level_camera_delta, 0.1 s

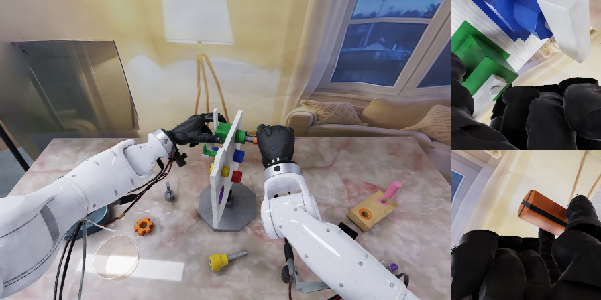R 108 448 482, -25 69 68, -26 63 -73, 19, tips -10 -133 178, -12 -169 181, -18 -134 104, -4 -136 98, 14 -135 95. L -9 453 519, 95 -14 -28, 28 3 96, 41, tips 3 124 198, 5 181 186, 1 131 108, 14 131 99, 30 132 94. Camera 720, 0 71 71, 100 0 0

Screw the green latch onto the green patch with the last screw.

R497500501500500500481t500500500i500500500 L500500500500500500459t500500500i499501500
